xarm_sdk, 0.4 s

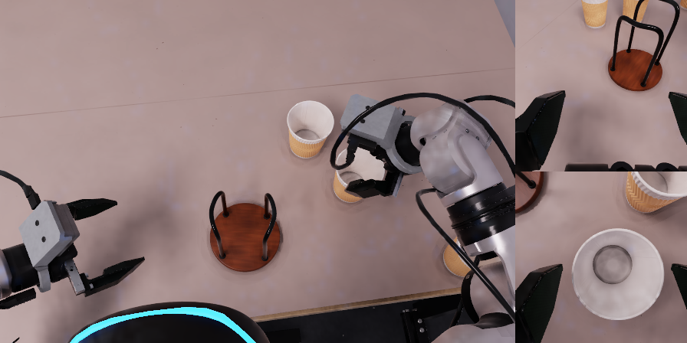R 312 -223 93, 23 39 -89, 85 -53 -1, 82. L 247 105 127, 34 -84 -43, -92 -38 2, 81. Camera 70 -41 678, 39 -6 -92, -14 -99 0
right.set_servo_cartesian([312.5, -222.7, 92.7, -179.0, -26.5, 57.6])
right.set_gripper_position(850)
left.set_servo_cartesian([247.2, 105.4, 127.5, 177.8, -64.6, -65.6])
left.set_gripper_position(846)

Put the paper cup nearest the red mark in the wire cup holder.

right.set_servo_cartesian([313.7, -220.8, 75.9, -179.2, -26.7, 58.2])
right.set_gripper_position(748)
left.set_servo_cartesian([247.2, 105.4, 127.6, 177.8, -64.6, -65.7])
left.set_gripper_position(850)
